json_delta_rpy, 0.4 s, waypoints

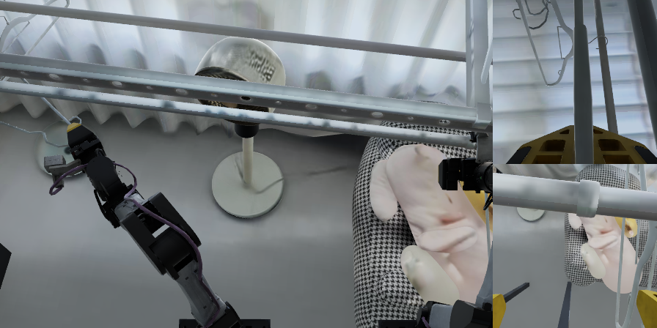R 274 -277 318, 48 0 -88, 1 -100 1, 94. L 432 579 210, 83 56 6, -4 -4 100, 6. Camera -248 179 1445, 43 0 -90, 1 -100 0

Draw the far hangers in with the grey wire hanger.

{"right": {"position": {"x": 0.0, "y": 0.0, "z": 0.1}}, "left": {"position": {"x": 33.0, "y": -4.4, "z": 25.0}, "rotation": {"roll": 2.8, "pitch": -4.4, "yaw": -3.0}, "grip": 0.00}}
